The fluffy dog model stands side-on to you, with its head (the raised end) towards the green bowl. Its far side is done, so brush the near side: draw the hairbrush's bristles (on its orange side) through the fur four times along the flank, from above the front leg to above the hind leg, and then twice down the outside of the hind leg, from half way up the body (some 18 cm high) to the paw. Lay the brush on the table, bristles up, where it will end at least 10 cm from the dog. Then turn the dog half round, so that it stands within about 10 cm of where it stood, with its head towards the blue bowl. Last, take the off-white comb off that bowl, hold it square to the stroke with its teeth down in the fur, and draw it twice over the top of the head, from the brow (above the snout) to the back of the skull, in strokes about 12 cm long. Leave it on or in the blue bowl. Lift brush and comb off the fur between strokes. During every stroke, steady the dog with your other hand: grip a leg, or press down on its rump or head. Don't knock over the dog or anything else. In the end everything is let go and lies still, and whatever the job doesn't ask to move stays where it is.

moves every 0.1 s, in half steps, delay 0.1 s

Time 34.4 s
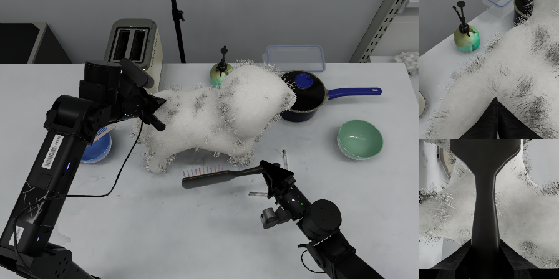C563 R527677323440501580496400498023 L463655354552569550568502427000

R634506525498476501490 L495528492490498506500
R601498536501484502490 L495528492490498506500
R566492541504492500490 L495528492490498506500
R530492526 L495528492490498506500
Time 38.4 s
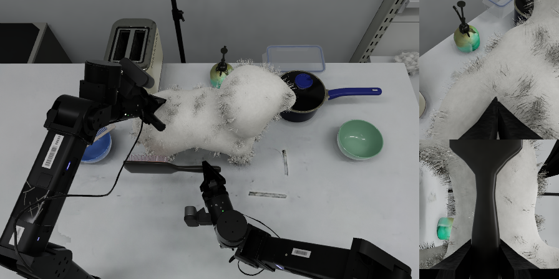C563 R487678321465503594493400500023 L463655354552569550568502427000

R649500497499466503490 L495526492490498506500
R649502501498466501490 L494526490490498506500
R638506506498468501490 L494526490489498505500
R627510508497470499490 L495526492489498505500
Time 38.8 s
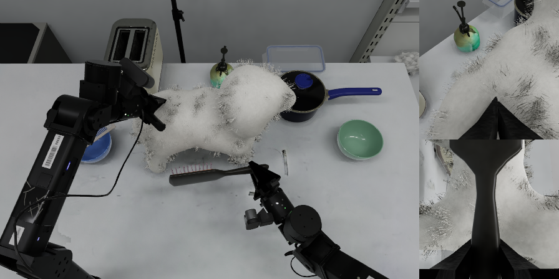C563 R521676322448500585496400498023 L463655354552569550568503427000

R627508518497474499490 L495526492490498506500
R631504524500476500490 L495526492490498506500
R596500541501484502490 L495526492489498505500
R561490556503490501490 L495526492489498505500
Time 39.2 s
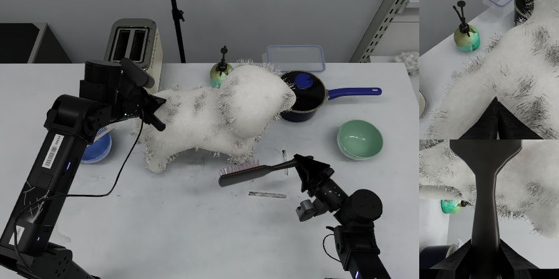C563 R546679329440503580496400500023 L463655354552569550568502427000

R520490558 L495526492490498506500
R498494553 L495526492490498506500
R488498541 L494526490492498505500
R491498534 L494526490490498504500
